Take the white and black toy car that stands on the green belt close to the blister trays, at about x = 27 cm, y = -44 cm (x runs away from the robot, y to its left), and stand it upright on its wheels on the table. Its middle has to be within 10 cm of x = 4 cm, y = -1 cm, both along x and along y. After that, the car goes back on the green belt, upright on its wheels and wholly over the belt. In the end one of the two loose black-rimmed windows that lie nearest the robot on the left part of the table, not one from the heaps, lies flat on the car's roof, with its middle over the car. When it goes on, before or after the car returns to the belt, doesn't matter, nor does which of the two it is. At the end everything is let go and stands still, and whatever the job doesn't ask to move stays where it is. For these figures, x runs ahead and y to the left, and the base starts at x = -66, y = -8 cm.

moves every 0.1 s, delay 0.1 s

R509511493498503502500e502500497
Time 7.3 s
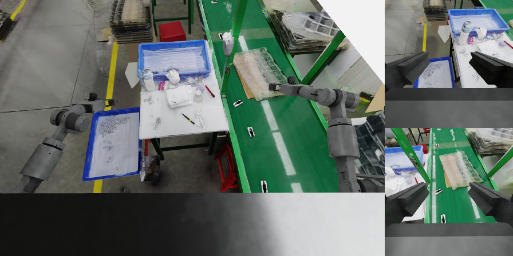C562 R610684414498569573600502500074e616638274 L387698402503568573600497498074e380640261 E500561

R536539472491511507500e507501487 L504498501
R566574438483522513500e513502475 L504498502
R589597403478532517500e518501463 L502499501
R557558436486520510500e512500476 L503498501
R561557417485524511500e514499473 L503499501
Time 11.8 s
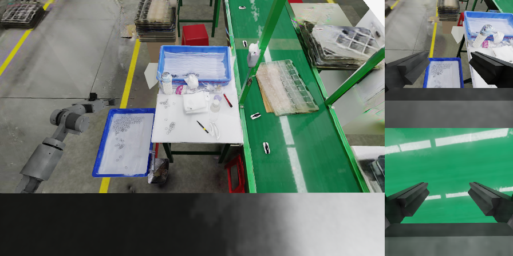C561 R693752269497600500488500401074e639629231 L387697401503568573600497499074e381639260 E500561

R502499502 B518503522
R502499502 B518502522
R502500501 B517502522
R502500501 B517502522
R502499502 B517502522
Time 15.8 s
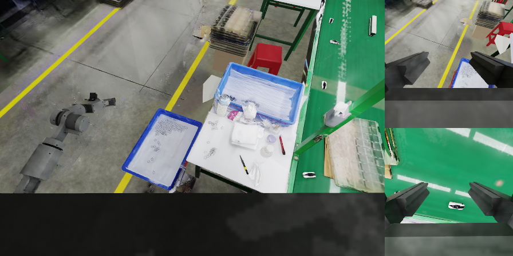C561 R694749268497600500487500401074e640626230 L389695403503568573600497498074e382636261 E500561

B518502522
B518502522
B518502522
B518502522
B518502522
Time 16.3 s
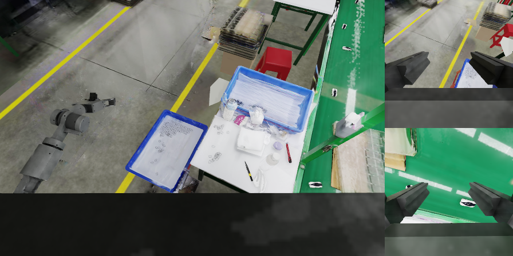C562 R695753263497600500486500401074e641630225 L390698398503568573600497498074e383640257 E500561

B518502522
B518502522
B518502522
B518502522
B517502522
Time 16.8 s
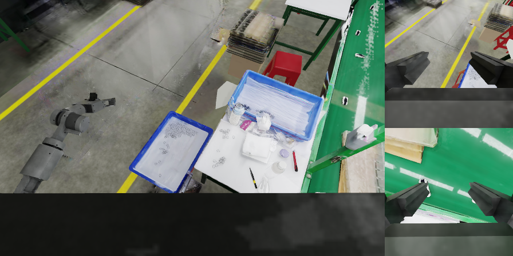C562 R689752265497600500487500401074e635630227 L384698399503568573600497498074e377640258 E500561

B517502522
B518502522
B518502522
B518502522
B514501517
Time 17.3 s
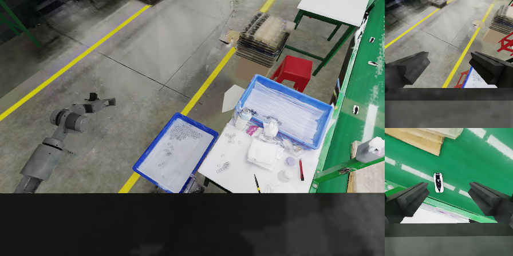C562 R689754263497600500487500401074e636631224 L384699396503568573600497499074e378641254 E500561

B509500511
B505500506
hold
hold
hold
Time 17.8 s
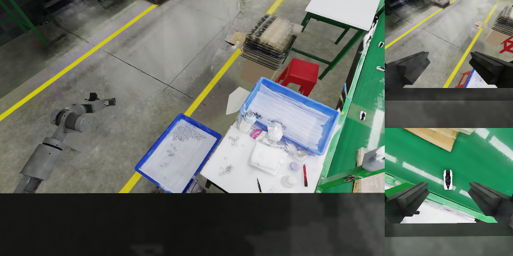C562 R691756266497600500487500401074e638633228 L386702400503568573600497498074e380643259 E500561

hold
R500505501e500501503
R500517502e504502510
R500530503e508502517
R498536503e511502521
R495535502e510501522
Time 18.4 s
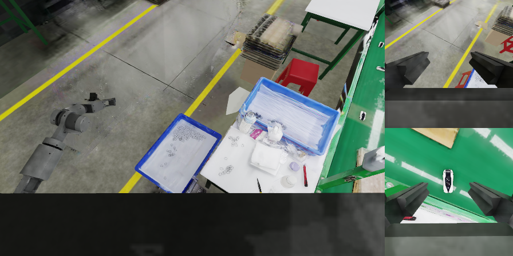C562 R691766266497600500487500401074e640634233 L386702400503568573600497498074e380643259 E500561

R494529501e508501519
R495517501e505500512
R498506501e502500503
hold
hold
